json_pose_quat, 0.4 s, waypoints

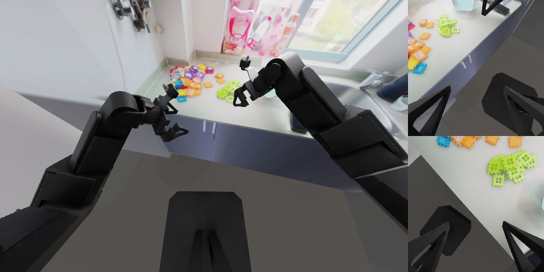R 589 -142 161, 32 25 -91, 61 -79 0, 99. L 469 109 160, 33 -63 -71, -88 -47 0, 99. Base. Camera 218 23 486, 51 0 -86, 1 -100 1
{"right": {"position": [0.589, -0.142, 0.161], "rotation": [0.067, -0.926, -0.315, -0.198], "gripper": 0.099}, "left": {"position": [0.469, 0.109, 0.160], "rotation": [0.198, 0.793, -0.474, 0.329], "gripper": 0.099}, "base": [0.000, 0.000, 0.000]}

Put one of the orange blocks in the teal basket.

{"right": {"rotation": [0.068, -0.926, -0.314, -0.198]}, "left": {"position": [0.469, 0.109, 0.159]}, "base": [0.019, 0.002, 0.016]}
